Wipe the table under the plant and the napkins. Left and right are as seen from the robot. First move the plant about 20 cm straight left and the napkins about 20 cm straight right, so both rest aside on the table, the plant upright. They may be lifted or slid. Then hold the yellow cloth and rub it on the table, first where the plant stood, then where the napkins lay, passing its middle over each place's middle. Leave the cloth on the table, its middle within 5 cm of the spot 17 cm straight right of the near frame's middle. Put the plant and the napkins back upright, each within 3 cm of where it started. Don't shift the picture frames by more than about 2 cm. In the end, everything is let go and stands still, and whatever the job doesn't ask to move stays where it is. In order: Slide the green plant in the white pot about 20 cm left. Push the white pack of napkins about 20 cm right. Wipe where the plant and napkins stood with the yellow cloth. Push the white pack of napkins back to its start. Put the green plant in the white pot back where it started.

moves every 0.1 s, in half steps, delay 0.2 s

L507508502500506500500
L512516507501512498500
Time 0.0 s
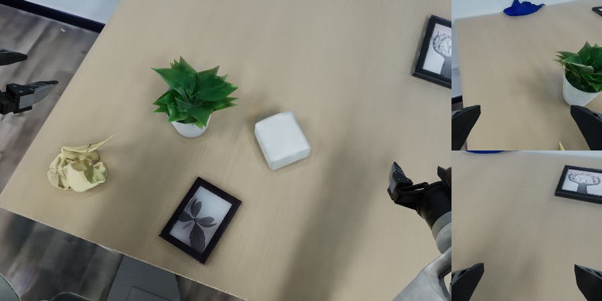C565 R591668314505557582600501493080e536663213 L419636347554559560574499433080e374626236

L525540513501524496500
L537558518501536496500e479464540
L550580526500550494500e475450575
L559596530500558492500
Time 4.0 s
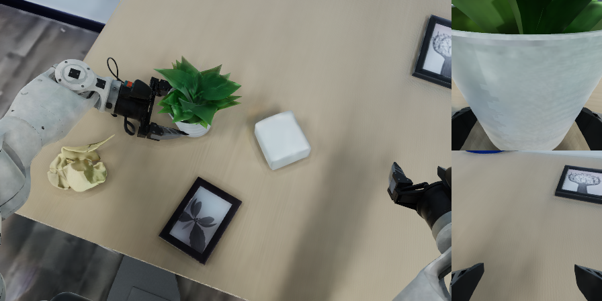C565 R591668314505557582600501493080e536663213 L479696356593535488487500401080e409632295

L499504498
L499504498
L499504496
L499504498
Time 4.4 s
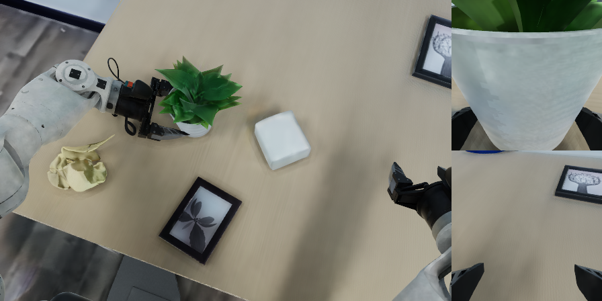C565 R591668314505557582600501493080e536663213 L479696356593535488487501401080e409631296

L499504498
L499504498
L499504498
L499504498
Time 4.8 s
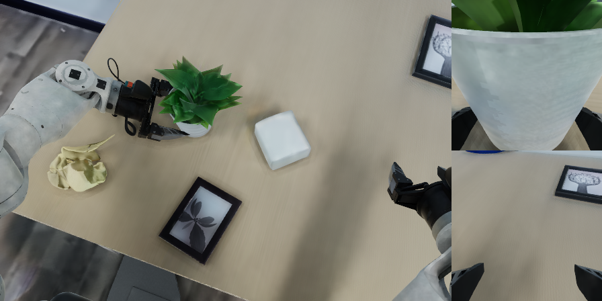C565 R591668314505557582600501493080e536663213 L479696356593535488487501401080e408631296

L499504498
R489500504498496494500 L499496498
R480500508496492489500 L498486499
R453500517492484473495 L480486504500494500490
R434500522488478460495e488500487 L466486512500488500490
R405498531484468446491e496500487 L437490519500478500490
R385496540482462441493 L418492527501472498490
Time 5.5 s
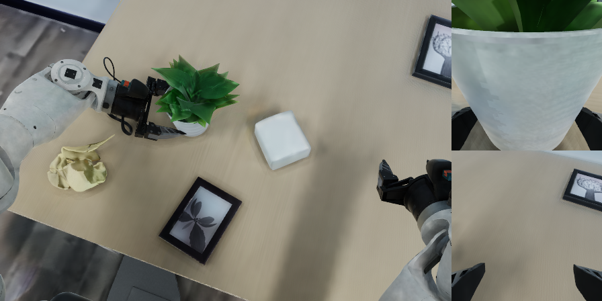C565 R585668316508560580599486501077e536663211 L476695356593537491490500400080e404630294

R379498541481460439492 L402498528499468498490
R385502540481464439495 L401496532501466498490
R386502543484466442495e510498541 L399494531502468499490
R387502547485466446500e487500559 L401494531502468499490
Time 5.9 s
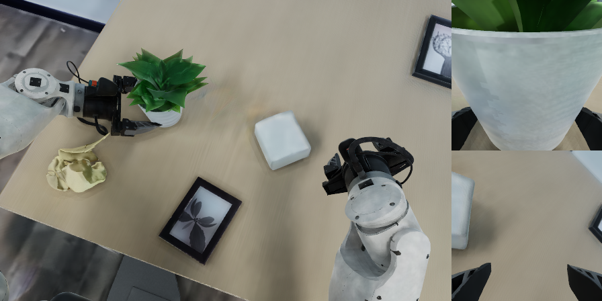C565 R561668324515566573580449530066e539663210 L458694362593536511512499401080e394628288

R375506551486470454500 L404494529501468498490
R380506552488472455500 L410496528499470498490e476498470
R396504544491476463500e446496556 L433500521500478500490e487504479
R412502540493480469500e430496545 L455500516502484499490
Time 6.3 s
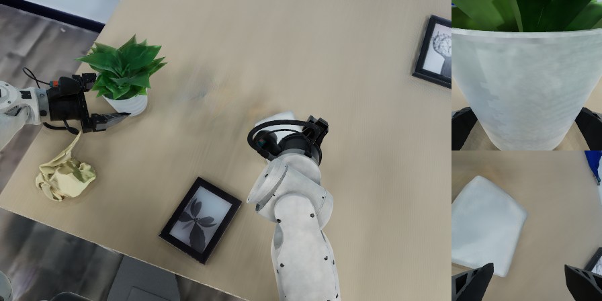C565 R537671333525567570546428553063e538662220 L438694368588536532534500406080e387625282

R429504526493486483500 L480506510502492499490
R453502517495490491500 L494510506
R482496510500496494500e476498505 L503506503
R493498504e480500498 L502502501
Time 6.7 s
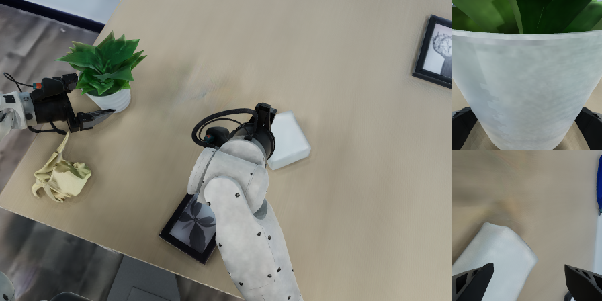C565 R521672339529566569524425562063e530661228 L429696371584537540543500410080e385626280

R496504499
hold
hold
hold
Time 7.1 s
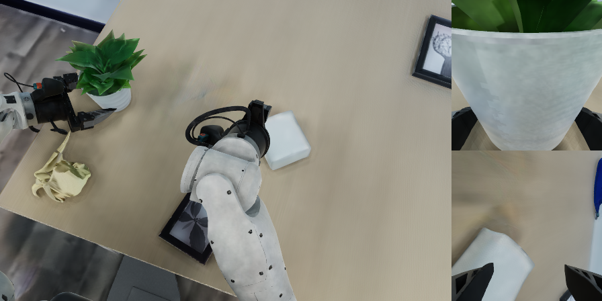C565 R520672340530565570521424562063e527661229 L429696371584536541543500410080e386627280

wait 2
R495504506496502501500 L502502499500500500514
R490508514
R475514533493500504500 L489500493
R464522547487500506500e455478551 L478496488
R468534545483502507500e458476553 L454484479498500501500
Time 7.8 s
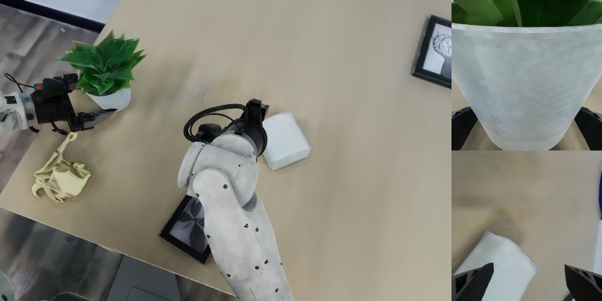C565 R518674342530568567522427564063e525660231 L429696371584536540543500410080e386626280

R467546537484500509500 L437474473499500502500
R489552520487500506500 L429446465494498514500
R504554505489500504500 L433422458488496522500
R519540494492500502500 L460416443478482524500
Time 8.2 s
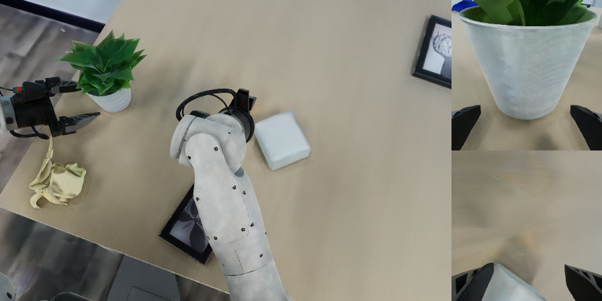C565 R513684349527577559526436572063e519656240 L419693366583540540544499410080e381619277

R515514495e523502501 L497456449479480515500
R523508493e529504499 L513468419470476518500
R533502492 L511456400457452524500
R541500490 L515444385451442530500
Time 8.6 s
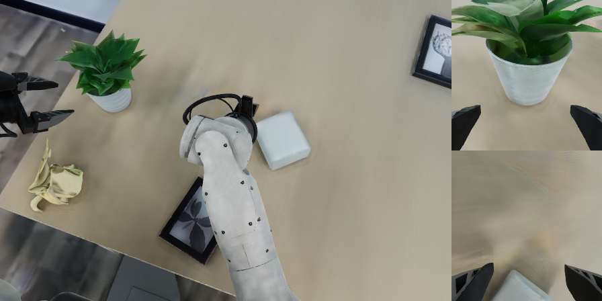C565 R515691348525580555527440575063e521657240 L411679357569556545558495418080e371588269

R540502486 L528466372447440527500e568338469
R541502483 L529472382452440527500e565382472
R552502478 L527488391457448524500
R565502472 L528492408462452520500
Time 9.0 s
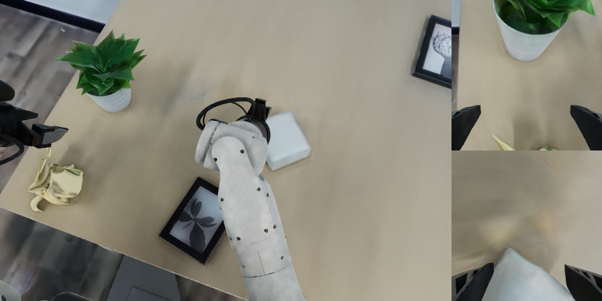C565 R522690346525579556527439575063e526658237 L411671336532584544590488457080e379553264

R574504469 L521496439475468514500
R577504466 L519496465486484509500
R579504465 L507500481493492504500
R579504463e529506464 L506498494
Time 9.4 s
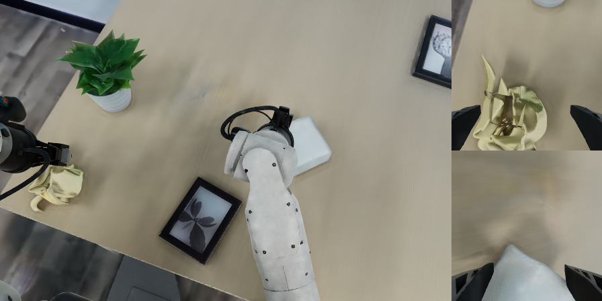C565 R534690341525579556527439575063e532660231 L414670319508596528599494489080e385544262

R579504465e527504465
R575504466
R578502468
R579502470
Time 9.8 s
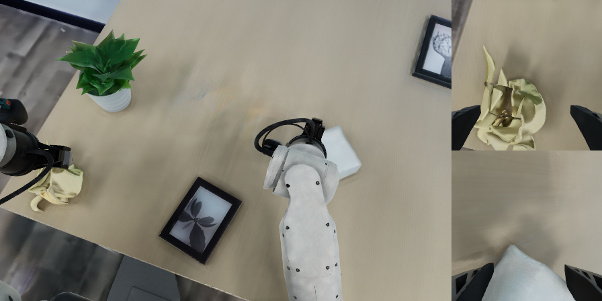C565 R549691335525579556527439575063e539661224 L414670318507596527600496491080e386544262

R575502471
R571500472
R552500480
R533500486
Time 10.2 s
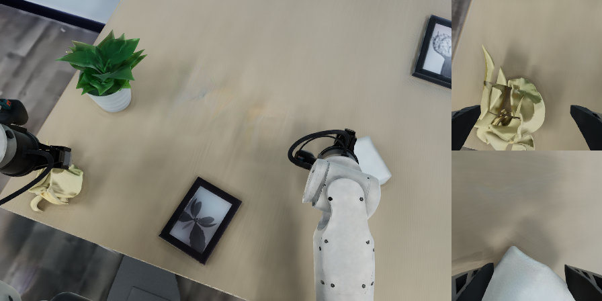C565 R564691329525579556527439575063e545661218 L415670318507596527599495491080e386544262

R501494498
R481486506
R471458513
R473432515
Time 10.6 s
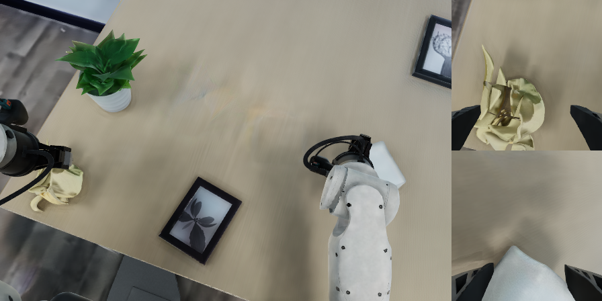C565 R569691327526580555527440575063e548661217 L415669318507596527600495491080e386544262

R483434514
R489450512e516492526
R494474508e515494516
R500486506
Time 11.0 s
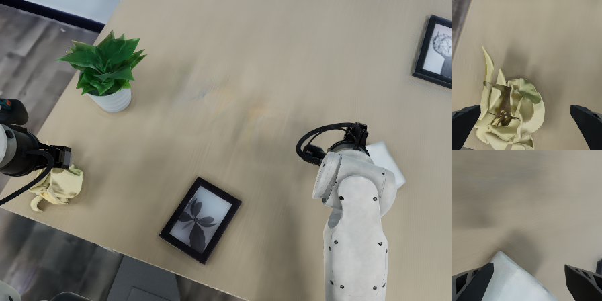C565 R564681328525580555527440575063e548660221 L415669318507596527600495491080e386544262

R500496500
R498496501
hold
hold
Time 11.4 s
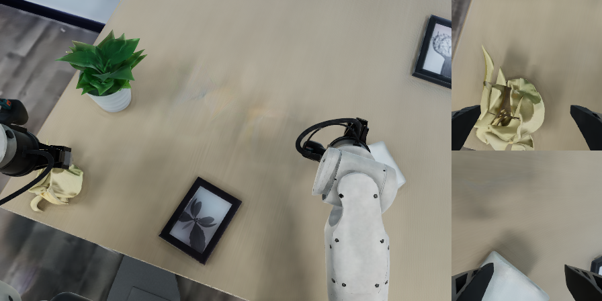C565 R564678329525579555527439575063e549660222 L415669318507596527600495491080e385544262

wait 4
L501508496507500496500
L503514489515500493500
L503532474524500489500
L505546469533500484500
L503562476517498488500
L501572491503500495500
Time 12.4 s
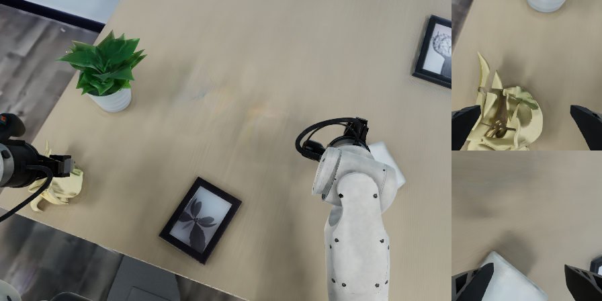C565 R564678329525579555527439575063e549660222 L416673317513589543599490489080e383546261

L499558511
L499546509
L500536508
L499532509
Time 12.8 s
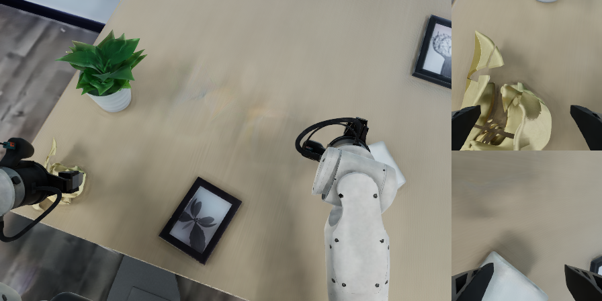C565 R564678329525579555527439575063e549660222 L416685316517586548598487489080e377558266

L499528509
L498524507
L499514502498500501460
L498506499498500501460
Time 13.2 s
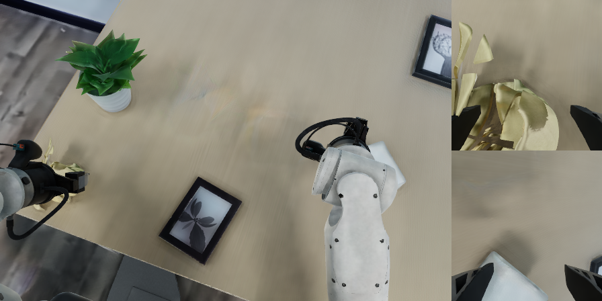C565 R564678329525579555527439575063e549660222 L417691318517586548598487489080e374565268

L498502499501500502460
L498504499499500502460
L499504496498500501460
L499502498500500500460
